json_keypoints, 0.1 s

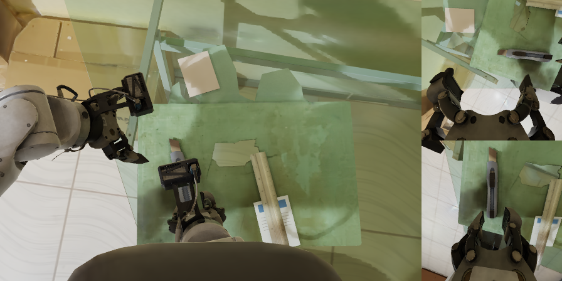R 282 27 59, 45 18 -88, 26 -96 -6, 41. L 426 137 85, 19 -54 -82, -94 -35 1, 121. Camera 184 -10 1047, 22 0 -97, 2 -100 0
{"right": {"points": [228.6, 5.7, 164.1, 274.5, 56.2, 60.7, 290.4, -2.5, 57.1]}, "left": {"points": [402.8, 202.0, 182.7, 360.0, 112.3, 85.4, 491.8, 161.1, 84.0]}}

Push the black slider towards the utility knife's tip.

{"right": {"points": [251.3, -36.2, 192.4, 295.4, 34.0, 91.5, 323.3, -64.9, 87.3]}, "left": {"points": [395.0, 238.9, 214.1, 365.5, 142.8, 118.1, 490.6, 207.1, 118.2]}}
